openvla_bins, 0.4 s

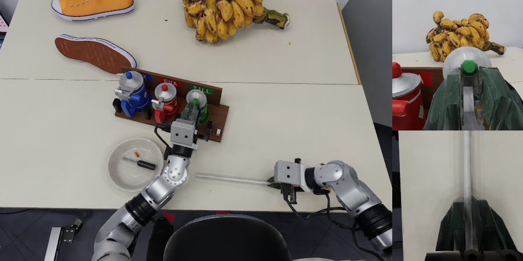R 200 140 663, -61 26 75, 12 -90 41, 8. L -5 -63 622, 24 -94 25, 97 22 -10, 15. Camera 678, 0 -39 -92

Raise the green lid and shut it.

128 128 128 128 128 128 0 131 123 134 79 115 135 0
